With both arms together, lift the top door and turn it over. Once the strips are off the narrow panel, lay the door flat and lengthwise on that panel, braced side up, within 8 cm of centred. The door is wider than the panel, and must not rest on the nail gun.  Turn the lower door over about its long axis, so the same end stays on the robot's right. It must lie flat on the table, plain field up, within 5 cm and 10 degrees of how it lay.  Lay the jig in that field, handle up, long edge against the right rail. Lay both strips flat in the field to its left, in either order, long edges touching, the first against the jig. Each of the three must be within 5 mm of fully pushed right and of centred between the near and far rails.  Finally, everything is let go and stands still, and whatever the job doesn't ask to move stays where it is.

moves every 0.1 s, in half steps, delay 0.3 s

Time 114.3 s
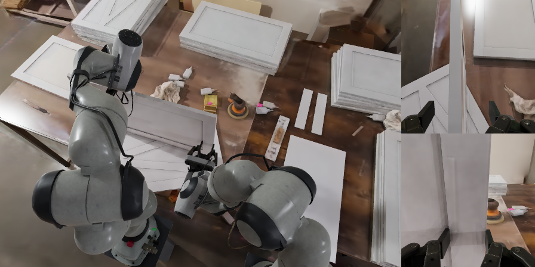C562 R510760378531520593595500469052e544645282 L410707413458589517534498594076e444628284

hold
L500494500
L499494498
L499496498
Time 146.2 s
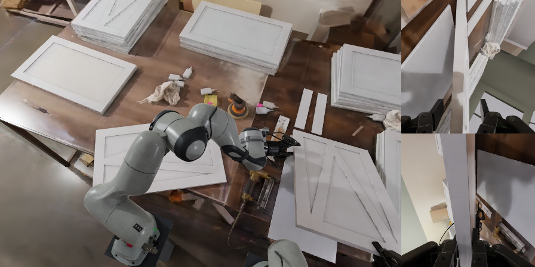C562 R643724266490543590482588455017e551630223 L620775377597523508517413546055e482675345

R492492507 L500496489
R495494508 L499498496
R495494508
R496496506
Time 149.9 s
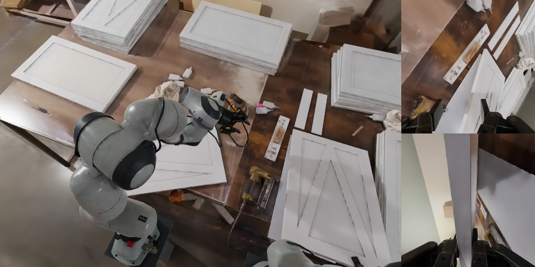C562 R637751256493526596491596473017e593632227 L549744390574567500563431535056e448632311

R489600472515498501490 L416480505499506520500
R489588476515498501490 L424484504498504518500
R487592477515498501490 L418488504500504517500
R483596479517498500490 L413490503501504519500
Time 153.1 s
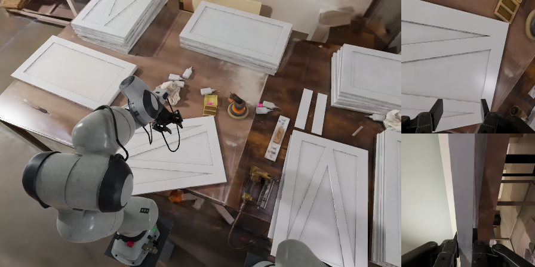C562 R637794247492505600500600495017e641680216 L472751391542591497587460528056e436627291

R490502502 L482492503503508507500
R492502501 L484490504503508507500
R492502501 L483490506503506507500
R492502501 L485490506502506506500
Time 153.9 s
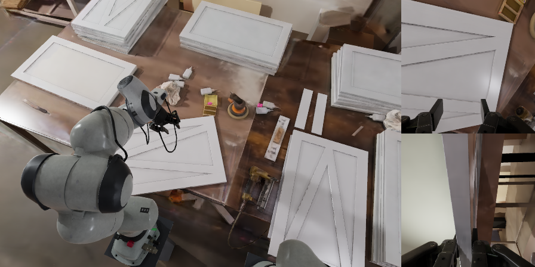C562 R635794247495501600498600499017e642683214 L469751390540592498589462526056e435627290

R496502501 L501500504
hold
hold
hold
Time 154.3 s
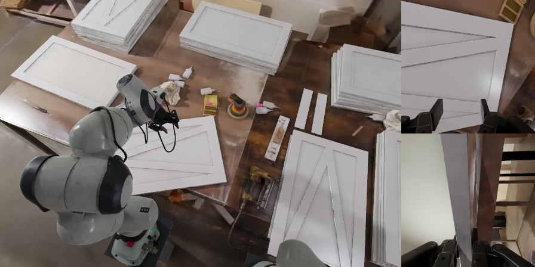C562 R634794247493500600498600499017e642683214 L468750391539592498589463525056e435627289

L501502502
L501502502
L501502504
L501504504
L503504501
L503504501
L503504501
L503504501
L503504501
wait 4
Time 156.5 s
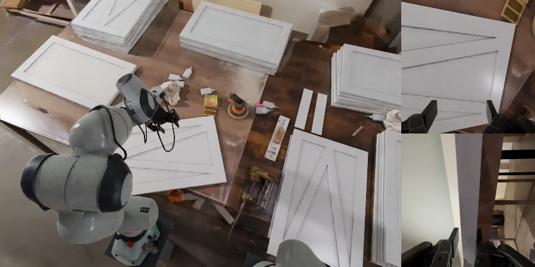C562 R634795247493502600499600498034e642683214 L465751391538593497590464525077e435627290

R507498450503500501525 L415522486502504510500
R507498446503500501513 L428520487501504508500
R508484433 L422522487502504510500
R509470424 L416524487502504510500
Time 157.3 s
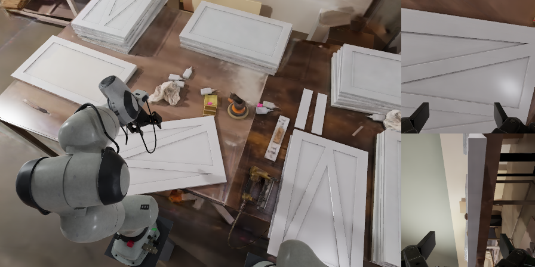C562 R634793238493504600500600496088e640682211 L442755390530595497593472523088e433627291

R504416511498496507500 L441520493503502507500
R504416526490496508500 L440520493503502507500
R502416540482496509500 L438522494504504509500
R500416549476494509500 L431522492504504509500
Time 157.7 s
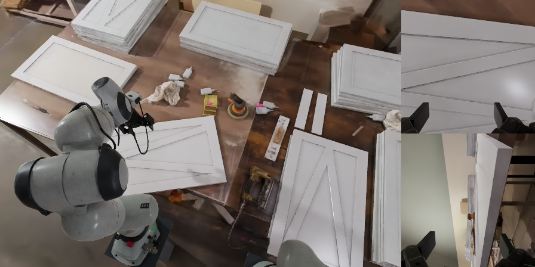C562 R635785234494504600501600496088e638676211 L433757389526596496594475522088e432627292

R497432542478494509500 L444518494503502507500
R500430549475496507500 L441520493503502507500
R499432554469496510500 L435520493504504509500
R501430558465496509500 L427522494504504509500
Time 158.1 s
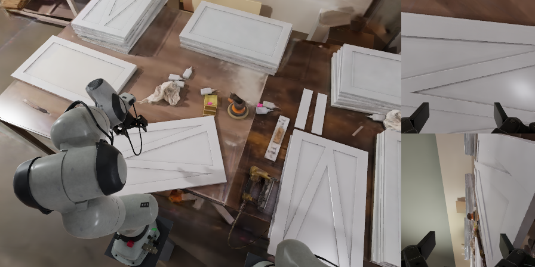C562 R636774239492511599499599489088e631661218 L425760389523597496595478522088e431627294

R501422564462496508500 L422524493504504509500
R505414569464496507500 L421524494504504509500
R507412568464498505500 L423524495504504511500
R508410565464500505500 L423524495504504511500
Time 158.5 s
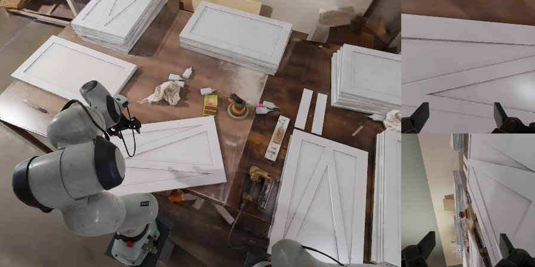C562 R636766247488525596497597474088e616645226 L416762388519598497596482521088e430628296

R511410562463502504500 L422522498504504509500
R512410560465502503500 L424522497504504509500
R514412559464500501500 L422522498502504510500
R514414559462500502500 L420522499502504510500
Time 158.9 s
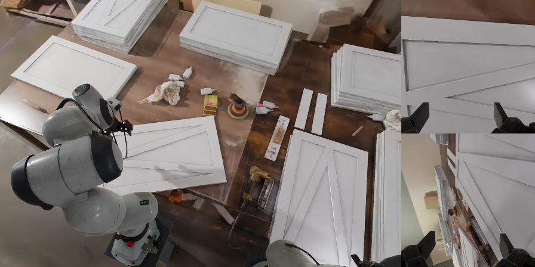C562 R636755259482544588494589454088e584630227 L403766387514599498597486519088e428628299

R515420556460500502500 L423522500502504510500
R516422554458500503500 L421524500502504510500
R516424554459500505500 L420524499502504510500
R518424551459500505500 L422524498504504509500
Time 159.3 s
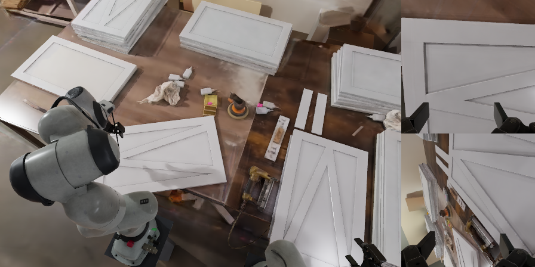C562 R636745269480556580495581442088e560629223 L394768386511599498598490519088e426628302

R520422552459500505500 L422524498504504509500
R525420553459500505500 L424524497502506510500
R524422551461500504500 L428522498502506510500
R521436537472500504500 L447516501503504507500
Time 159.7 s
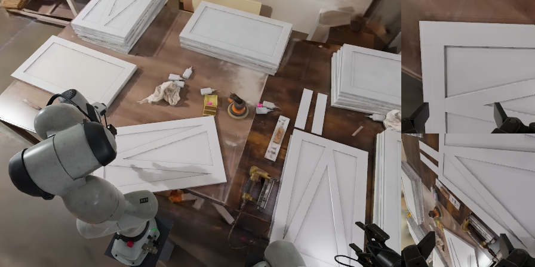C562 R636735279476570568495569428088e546631223 L383771386507600498598494518088e423630306

R518442530476500505500 L458512503503504507500
R516448524479500506500 L468508501502504506500
R515450522479502506500 L472506500502504506500
R515452522479502508500 L474504499
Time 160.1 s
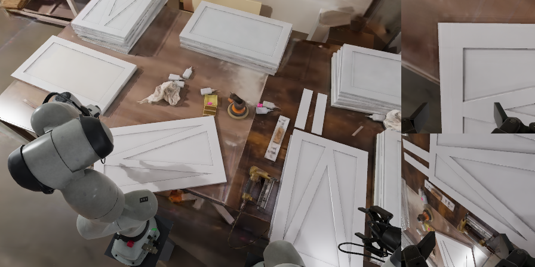C562 R637727287475580555496556417088e543632224 L374774385503600499599497517088e421631309

R514458520481500507500 L476504499
R515464516483500506500 L478504500
R515468516485500506500 L480504499
R517470515486502508500 L483504500
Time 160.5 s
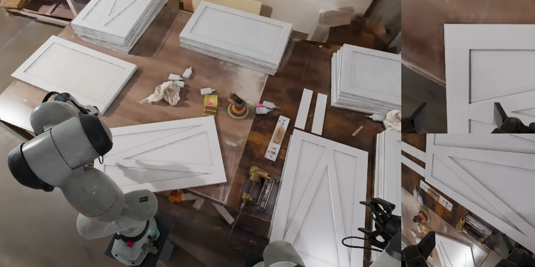C562 R637722291475584548496549413088e543632225 L371775385502600499599499516088e420631311

R517472515486502508500 L483504500
R517474515486502508500 L483504500
R518478512488500507500 L485502499
R516482509490500508500 L487502499
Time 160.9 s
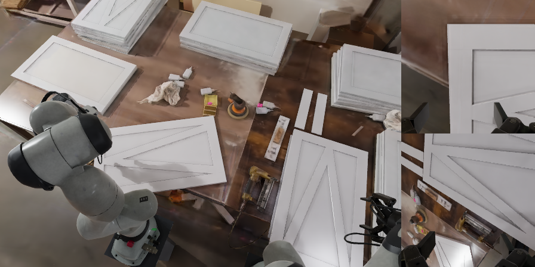C562 R637719292475586545497546411088e543632226 L369776385501600498599499516088e419632312

R517486506492502507500 L489502500
R519488505492502507500 L491500499
R519490504492502507500 L491500499
R519490504492502507500 L493500498
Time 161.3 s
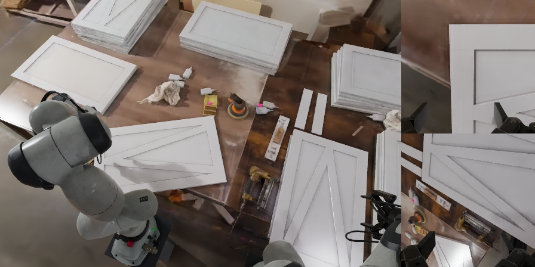C562 R637718293475587543497544410088e543632226 L368776385501600498599499516088e419632312

R519490505494500507500 L495502498
R517490506496500506500
R515492505
R509496501
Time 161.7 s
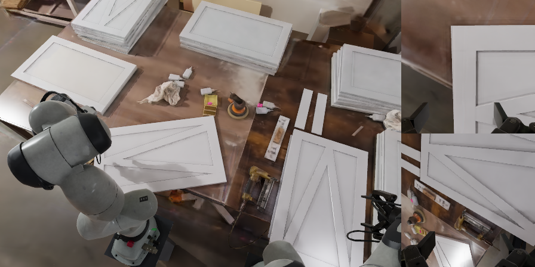C562 R637717293473587541496542409088e544631227 L367776385501600499599500515088e419632312

hold
R497498497
R494498496
R494498496
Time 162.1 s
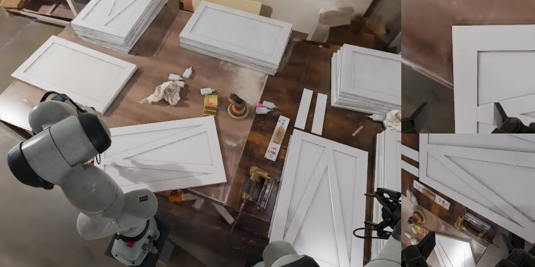C562 R640717294471587540495540409088e548630228 L367776385500600499599500515088e419632312

R494498496
R495498498
R495498498
R495498498
R495498498
R495498498
R495500498
R496502500
hold
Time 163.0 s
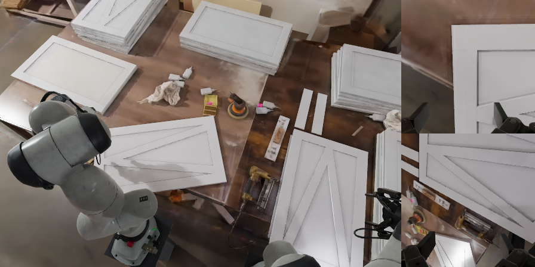C562 R640716294471587540495540409088e548630229 L367776385500600499599500515088e419632312

hold
hold
hold
hold
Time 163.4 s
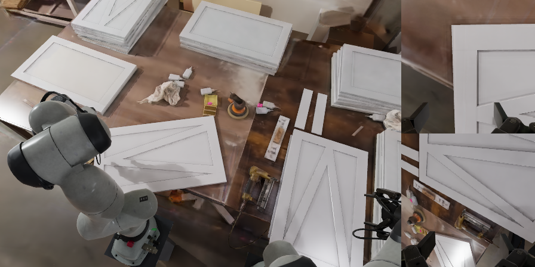C562 R639716294471587540495540409088e547630228 L367776385500600499599500515088e419632312

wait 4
R504502505497498499500e505498502
R505512513490492497500e518494508
R504526528481480496500e541488518
R507544551470468494500e572482530
R509560580460454492500e607478549
R512576613453444490500e639478571
R506590648449432490500e661482596
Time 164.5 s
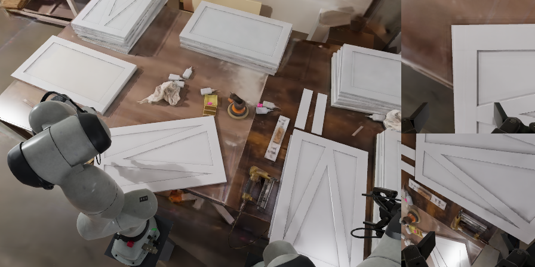C562 R638718295472590534500536407088e548630229 L367776385500600499599500515088e419632312

R489602682450422487500e674496624
R466614717456414485500e673512648
R430624748465408481500e661534667
R445592686477436492500e621534631
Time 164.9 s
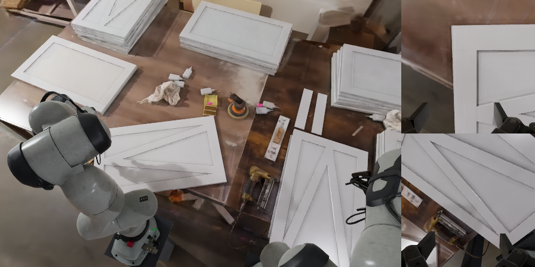C562 R636729312477597500536508407088e562628239 L367776385500600500599500515088e419632312

R409596698484434493500e603550640
R374602712492426490500e586566651
R399578665495442493500e561556620
R336594687500438496500e551574637
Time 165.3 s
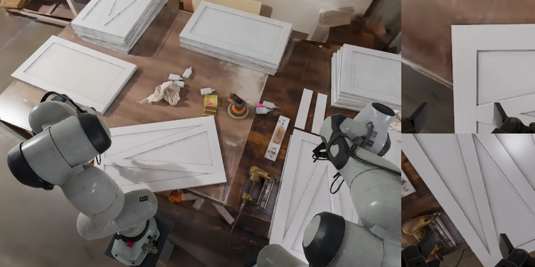C562 R625742339491597479569491428088e577630255 L367776385500600500599500515088e419632312

R292602694504432499500e538592648
R337582651504450500500e529578620
R289590654508448505500e518594630
R261592648512446510500e506608633
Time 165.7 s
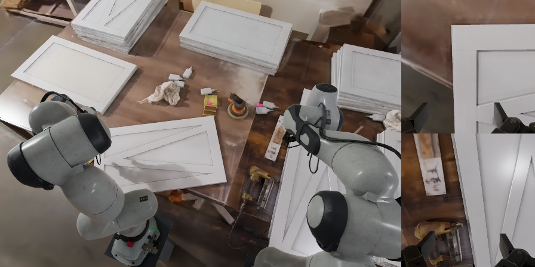C562 R604753365505597478589486457088e585637271 L367776385500600500599500515088e419632312

R318574611510460509500e504590604
R286574602509462513500e492600606
R276572591510462515500e482606603
R260568584514464518500e472612601
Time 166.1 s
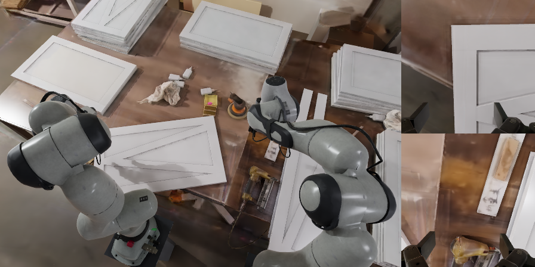C562 R572763387511599487598487485088e585647287 L367776385500600500599500515088e419632312

R268566566512470519500e469610591
R310560547506478517500e471598575
R376550533503486514500e481578557
R435540525499496509500e491558538
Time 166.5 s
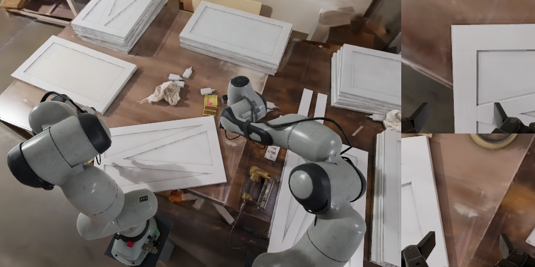C562 R538769399507600497600493507088e582658298 L367776385500600500599500515088e419632312

R474532516498500505500
R489526511
R491526505
R489526500
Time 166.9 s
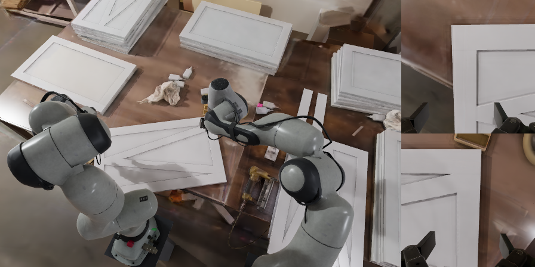C562 R519773403501600501599498515088e579666305 L367776385500600500599500515088e419632312

R489528498
R489526498
R489520500
R494510500
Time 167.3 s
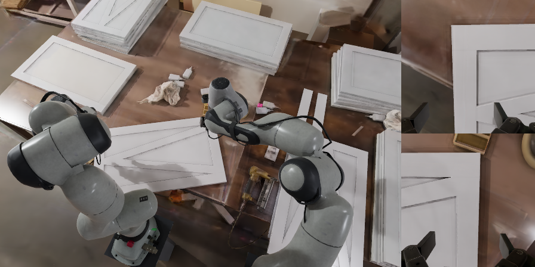C562 R519773404501600501599499515088e579667306 L367776385500600500599500515088e419632312

hold
R500494500
R502492499
R504494499
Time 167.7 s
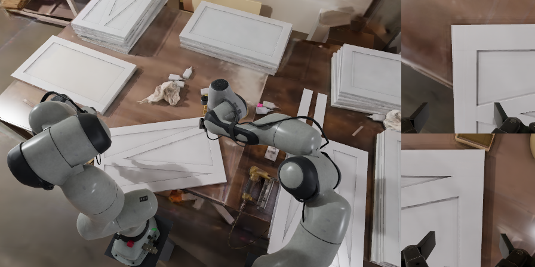C562 R517777404500600499599500515088e579670308 L367776385500600500599500515088e419632312

R503498497
R505498496
R505498496
R505498496
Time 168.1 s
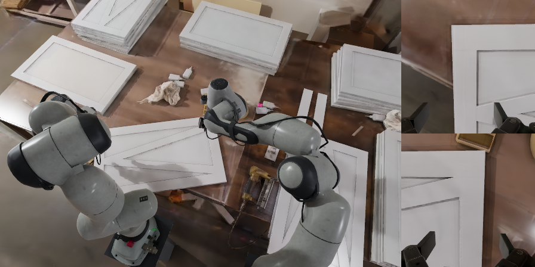C562 R517776404500600499599500515088e579670308 L367776385500600500599500515088e419632312

R505498496
R505498496
R509510469497500499500 L501518497494500500500
R514524441495500498500 L502536495489500500500
R514524441 L502540495489500500500
R516526430493500498500 L499556496487500499500
R518524424494500500500 L497568499485500499500
R517526416494500500500 L494576502485500499500
R517532410492500501500 L492578507487500499500
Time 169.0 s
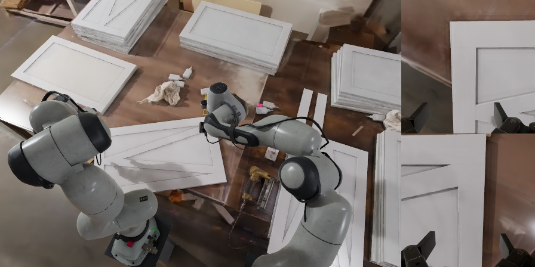C562 R518780398501600496599499515088e580669307 L368778384500600497599500515088e418632314

R516536413493500503500 L489576511489502500500
R513534422494502502500 L488570513492502501500
R507522441 L489556515
R505522462 L489548515
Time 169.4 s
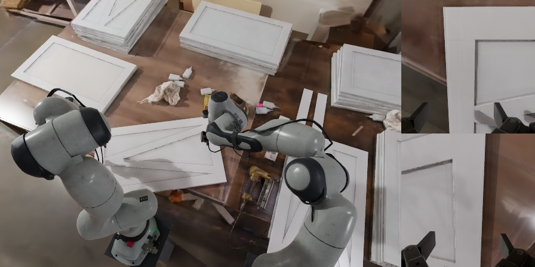C562 R521786387503599490599498515088e583667305 L369786382502600491599500515088e416635320

R502522478 L491540514
R504522488503500501500 L491536514
R503524492 L492534514
R501522497 L492532514
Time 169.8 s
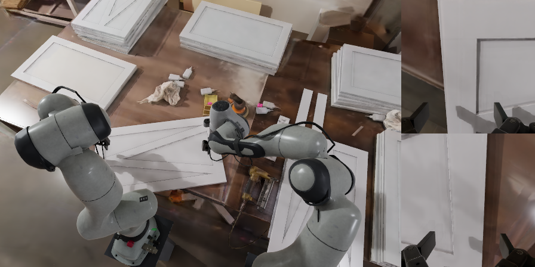C562 R522791378503599487599499514088e585666304 L369792382502599488599500515088e414638325

R497522499 L492530514
R494518502 L492528514
R493520503 L492528514
R491522504 L492530514
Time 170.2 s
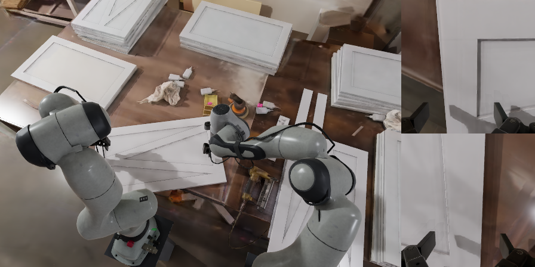C562 R523794376504599487599498515088e585666304 L369794382501599488599500514088e414639327

R489526504 L492532514
R487522505 L492530514
R485518506 L492528514
R485514506 L492524514
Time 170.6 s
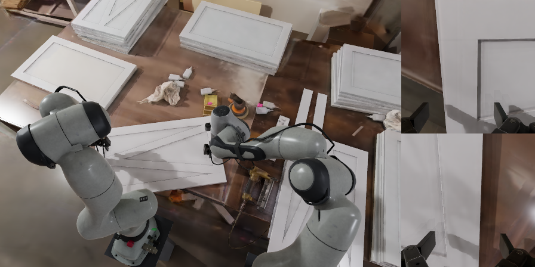C562 R524796376504599487599498515088e585666304 L369795382501599488599501514088e413639327

R486514508 L492522514
R488514507 L495520510
R490512506 L498516507
R493510503 L500510504
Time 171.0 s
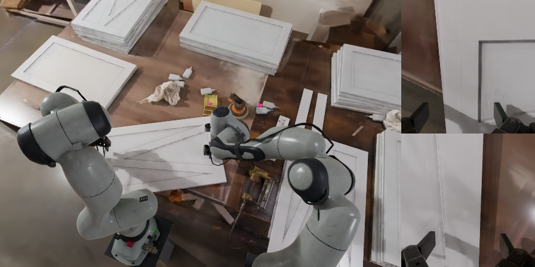C562 R524797375504599487599498515088e585666304 L368796382501599488599501514088e413640329

R495504504
R497500503 L503496501
R500496504 L502494499
R500496504 L502494499
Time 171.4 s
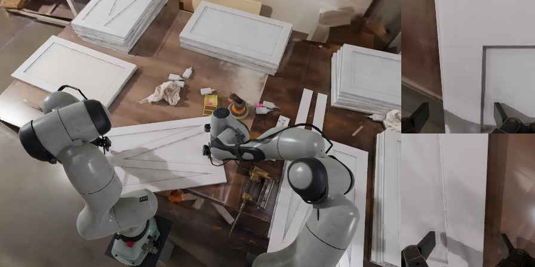C562 R522799376502599488599500514088e585667305 L367799383501599488599501515088e412642331

R501496504 L501494497
L501494497
L500494496
L500494496
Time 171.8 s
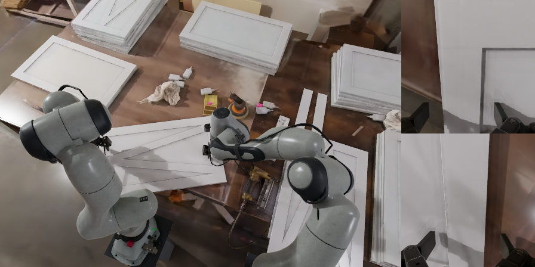C562 R522799376502599488599500514088e585668305 L368799384501599488599501515088e412642332

L500494496
L500494496
R499500498498500501460 L500494496500500500460
R499500496498500501460 L500496494500498500460
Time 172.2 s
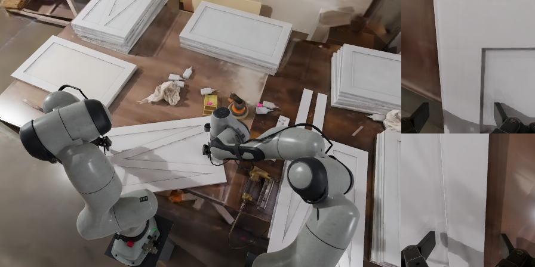C562 R522799376502599488599500514088e585668305 L368799384501599488599501515088e412642332

R499500496498500501460 L502496493498498501460
R499500496498500501460 L504498494497500499460
R504498494497500499460 L503504492497500499460
R502500493497500499460 L502504493497500499460
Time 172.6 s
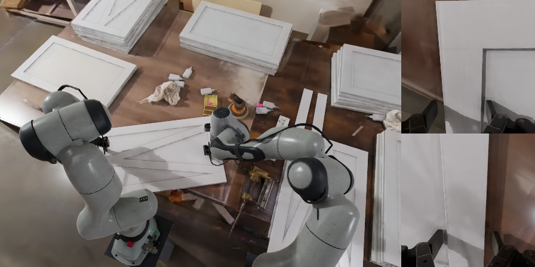C562 R521798377502599489599500514064e585668305 L367798384501599488599501515061e412642331

R502500493497500499460 L502504493497500499460
R502500493497500499460 L502504493497500499460
R502500493 L502504493
R502500493 L502504493
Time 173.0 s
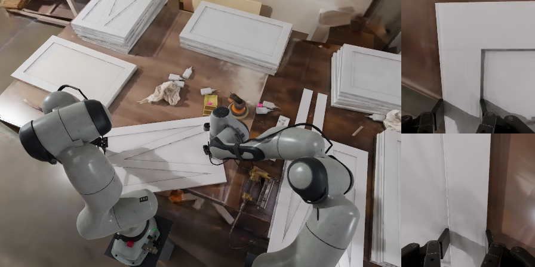C562 R521798377502599489599500515052e585668305 L367798384501599488599501515052e412642331

R502500493 L502504493
R502500493 L502504493
R502500493 L502504493
R502500493 L502504495
R502500493 L502504495
R502502495 L501504497
R502502495 L501504497
R502502495 L501504497
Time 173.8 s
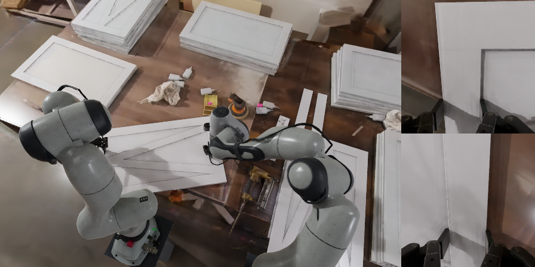C562 R521798377502599488599500515052e585668305 L367798383501599488599501515052e412642331

R502502495 L501504497
R500502496 L501504497
R500502496
hold
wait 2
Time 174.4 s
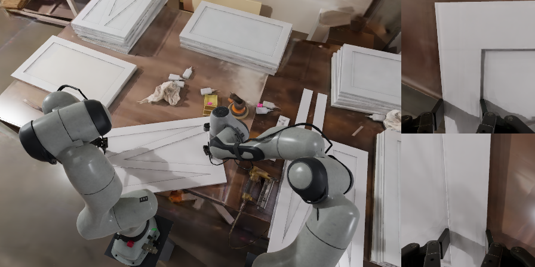C562 R521798376502599488599500514052e585668305 L368798383501599488599500515052e412642331

hold
R501494497 L500496500
R501486497 L500488500
R502472499 L501474502
R501458502 L500460504
R499450513505502502490 L499448524503502503490
R498440529510502503490 L499436548508504503490
R496434545517504504490 L497424576515506505490
R494426558521506505490 L496414600519508505490
